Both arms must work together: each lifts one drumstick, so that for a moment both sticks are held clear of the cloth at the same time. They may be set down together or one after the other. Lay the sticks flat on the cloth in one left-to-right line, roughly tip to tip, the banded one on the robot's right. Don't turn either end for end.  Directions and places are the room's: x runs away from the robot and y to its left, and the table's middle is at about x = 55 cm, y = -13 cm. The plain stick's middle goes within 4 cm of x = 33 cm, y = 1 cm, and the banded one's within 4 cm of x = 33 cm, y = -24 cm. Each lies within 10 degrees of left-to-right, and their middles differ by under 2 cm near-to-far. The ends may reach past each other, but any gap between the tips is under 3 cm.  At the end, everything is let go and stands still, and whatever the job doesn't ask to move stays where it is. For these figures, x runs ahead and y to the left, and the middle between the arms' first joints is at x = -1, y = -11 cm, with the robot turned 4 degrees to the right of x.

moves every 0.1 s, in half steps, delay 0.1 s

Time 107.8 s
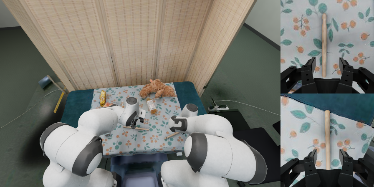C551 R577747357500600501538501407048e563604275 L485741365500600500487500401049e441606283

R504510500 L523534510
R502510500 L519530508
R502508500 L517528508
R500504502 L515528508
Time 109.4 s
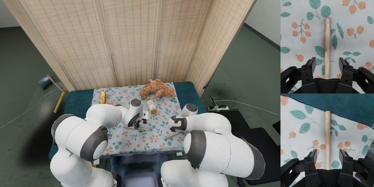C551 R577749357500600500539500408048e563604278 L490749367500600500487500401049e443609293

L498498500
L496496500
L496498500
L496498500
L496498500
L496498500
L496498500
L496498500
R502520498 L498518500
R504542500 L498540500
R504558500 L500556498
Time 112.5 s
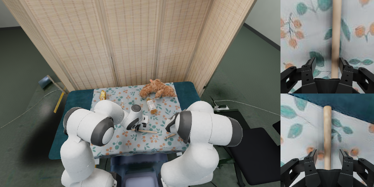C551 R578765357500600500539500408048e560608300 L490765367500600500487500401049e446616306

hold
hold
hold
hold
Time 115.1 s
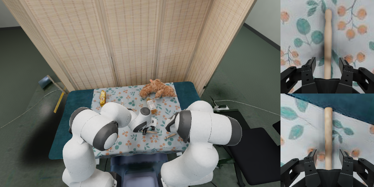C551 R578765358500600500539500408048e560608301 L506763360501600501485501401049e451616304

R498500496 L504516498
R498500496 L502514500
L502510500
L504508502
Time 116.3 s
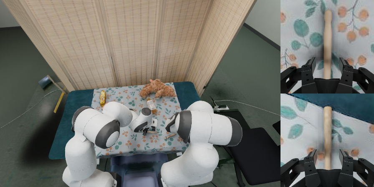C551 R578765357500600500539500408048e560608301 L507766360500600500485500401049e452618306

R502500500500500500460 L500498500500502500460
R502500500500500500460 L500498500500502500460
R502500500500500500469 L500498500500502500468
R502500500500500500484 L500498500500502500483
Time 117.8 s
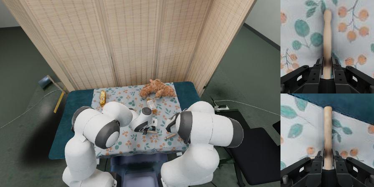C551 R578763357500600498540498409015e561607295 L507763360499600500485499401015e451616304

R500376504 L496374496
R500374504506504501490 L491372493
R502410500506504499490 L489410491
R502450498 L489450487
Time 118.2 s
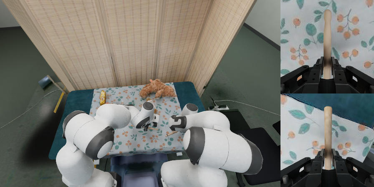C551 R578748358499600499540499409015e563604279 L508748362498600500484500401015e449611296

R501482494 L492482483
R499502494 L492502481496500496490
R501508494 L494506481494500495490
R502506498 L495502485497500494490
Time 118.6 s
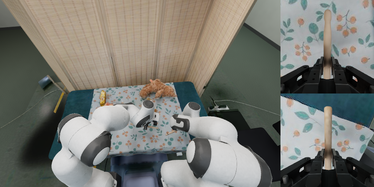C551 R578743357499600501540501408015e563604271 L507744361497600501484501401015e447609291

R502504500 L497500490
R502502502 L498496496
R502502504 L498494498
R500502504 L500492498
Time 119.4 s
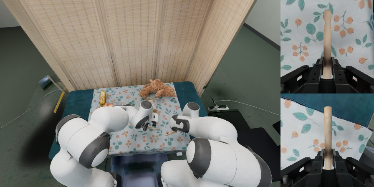C551 R578744357500600500539500408015e563604271 L507744360500600500484500401015e447609290

R500502504
R500502504
R500502504
R500502504
R502502504
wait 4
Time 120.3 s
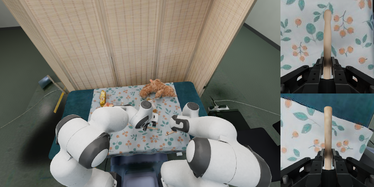C551 R578744357500600500539500408015e563604271 L507744360500600500484500401015e447609290

hold
hold
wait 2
R476500498500504502490 L479504494498496500490
R452502497500508502490 L457504489498492500490
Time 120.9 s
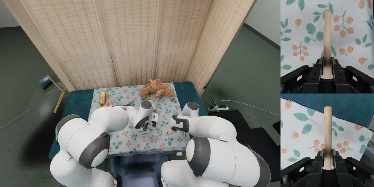C551 R578744358501600500539500408015e563604272 L507744360500600500484500401015e446609290

R424504496500510502490 L427504482500488500490
R402506492500512502490 L406500478502484502490
R393506487500514502490 L392494473504484502490
R417504487500512504490 L414488475504488502490
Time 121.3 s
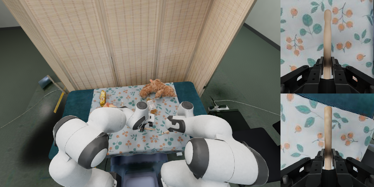C551 R569744358502600500534499406015e562604273 L499747358501600498490498400015e445608288

R419504486502514504490 L414484475504486502490
R419502488502516504490 L414484473504484502490
R409504486502518504490 L404488472504482502490
R423502486502514504490 L418488475504484500490
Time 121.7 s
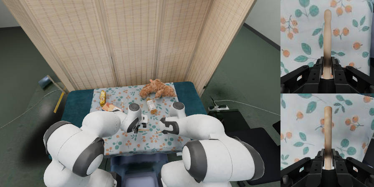C551 R556745358502600500528499404015e560604273 L487747355500600498498498400015e442606282

R419506486502514504490 L414490475504486500490
R419508488500514504490 L412490473504486500490
R409512486500516504490 L404490472504486502490
R425512488500512504490 L422490476504488502490
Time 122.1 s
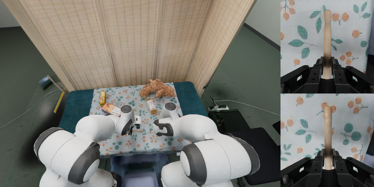C551 R544745357502600500522500402015e558604274 L475747352501600498506498400015e440605277

R426524492500512504490 L424502476504490502490
R428534495500510504490 L426514474504492500490
R422544496498510504490 L420528474504492500490
R436540497498508502490 L434524477504494500490
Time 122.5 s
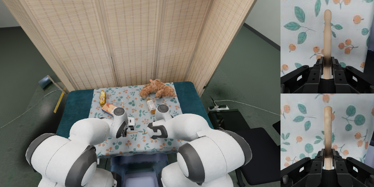C551 R532748356501600501518501402015e555604277 L464749349500600499512499401015e438604273

R448548499498506502490 L452534483
R460550502498506502490 L473540489
R470550503 L485544494
R474544501 L490550497
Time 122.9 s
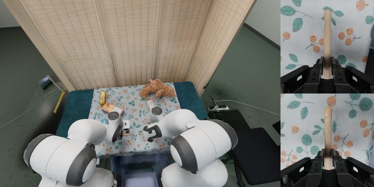C551 R524755355501600501515501401015e551605286 L456754346501600501515501401015e437604274

R480534502 L494544499
R484526502 L496542502
R490522503 L500536504
R492518503 L502532504
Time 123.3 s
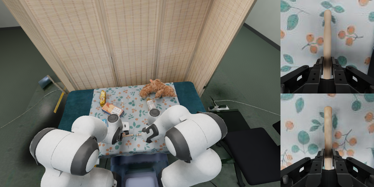C551 R521760355501600500514500401015e548606294 L456759345501600501515501401015e437605280

R494518503 L503530506
R496514504 L503524506
R496514504 L505524509
R496514504 L505526509
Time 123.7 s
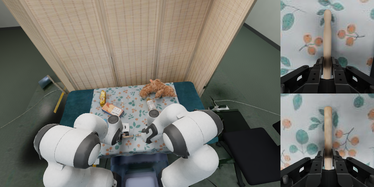C551 R520763355500600500514500401015e546608297 L455762345501600501513501401015e438606284

R496510502 L505522511
R498506502 L505518511
L505514511
R500498504 L503510510
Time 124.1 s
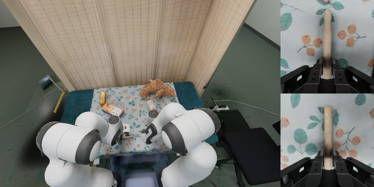C551 R519765354501600500514499401015e546608299 L456764345501600501513501401015e438607287

R502498504 L503510510
R502498504 L503508508
L503508508
L504508504
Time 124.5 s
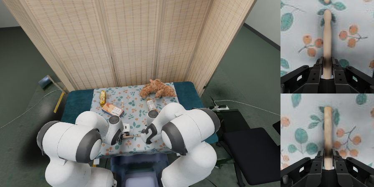C551 R519765355500600500514500401015e546608300 L456764345500600501514501401015e438607288

L502506502
hold
hold
hold
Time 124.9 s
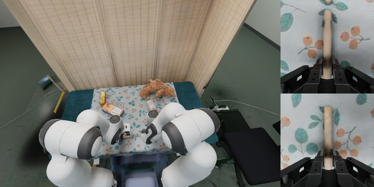C551 R519765355500600500514500401015e546608300 L456765346500600500514500401015e438608290

L498496500
L498496500
L498496500
L498496500
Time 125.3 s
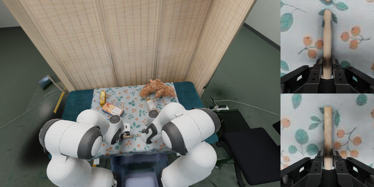C551 R519765355500600500514500401015e546608300 L456765346500600500514500401015e438608290

L498496498
L498496498
L500496498
R498498500500498500521 L500496498500500500521
R500498500500500500521 L500496498500500500521
R500498500500500500521 L500496498500500500521
R502498500500500500512 L500496498500500500512
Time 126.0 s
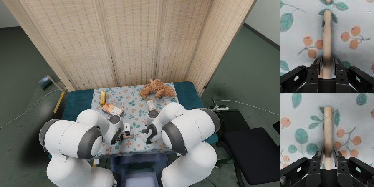C551 R519765355500600500514500401030e546608300 L456765346500600500514500401030e438608290

R500498500 L500496498
L498496498
L498496498
L498496498
hold
L498498496
L498500496
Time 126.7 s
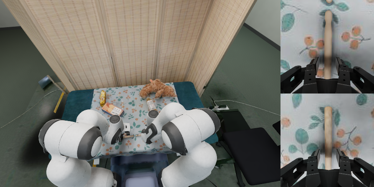C551 R519765355500600500514500401036e546608300 L456765346500600501514500401036e438607290

R500478498500500500518 L498480496498500500518
R500458498500500500518 L500460496498500500518
R502416498500500500534 L500418500500502500532
R502380498500500500521 L502384502502502500520
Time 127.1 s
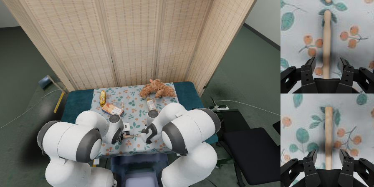C551 R519763355501600500514500401052e547608297 L456763345500600499515499401052e438607285

R502350496500500502531 L502358502504502500531
R503336492502500502518 L504346502506502501519
R501356486502500504514 L508366501506504501515
R500384482 L510390499504504498500
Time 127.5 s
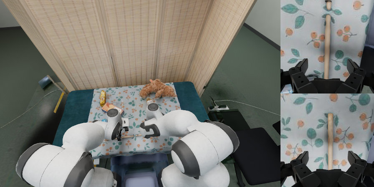C551 R520745357502600500514499401084e552604280 L455744346499600498516499401083e436604264

R496430479 L512434501
R494468479497498506500 L512470503
R492492481495498506500 L514494505
R492504481495498506500 L514504505496504496500
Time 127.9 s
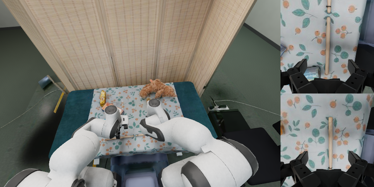C551 R520733357502600502513502401085e557604266 L455733345498600501515502401085e435605248

R492504481495498506500 L514506505496504496500
R492504481495498506500 L514506505496502496500
R492502483 L514506505
R493500489 L510506505
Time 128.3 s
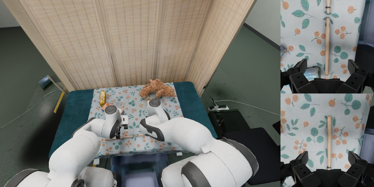C551 R520733356501600501514500401085e557604266 L455733345499600501515501401085e435605248

R497498494 L507506507
R498496498 L505504507
R502496498 L503502506
R502496500 L502502504
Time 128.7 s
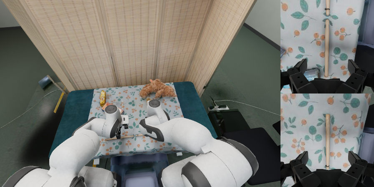C551 R519734355500600500514500401085e557604266 L456733345500600500514500401085e435605250

R502496500
hold
hold
hold
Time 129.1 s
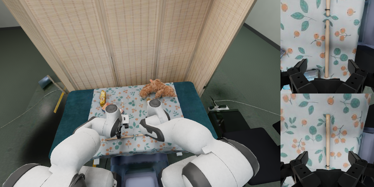C551 R519733355500600500514500401085e557604266 L457734346500600499514499401085e435605251

hold
hold
hold
hold
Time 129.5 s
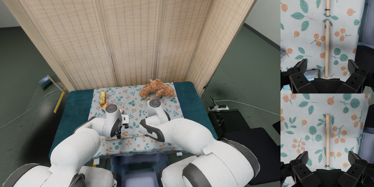C551 R519733355500600500514500401085e557604265 L457734346500600499514499401085e435605251

hold
hold
hold
hold
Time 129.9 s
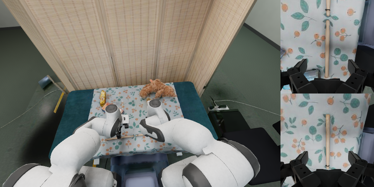C551 R519733355500600500514500401085e557604265 L457734346500600499514499401085e435605251

hold
L496498498
L496498498
L496498498
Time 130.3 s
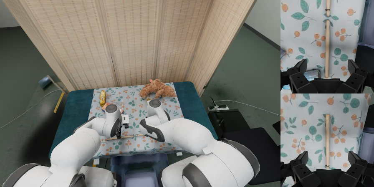C551 R519733355500600500514500401085e557604265 L457734346500600499514499401085e435605251

L496498498
L496498498
hold
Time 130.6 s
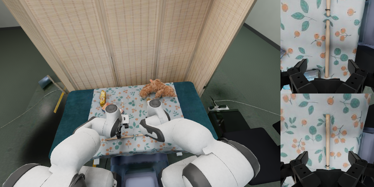C551 R519733355500600500514500401085e557604265 L457734346500600499514499401085e435605251

done
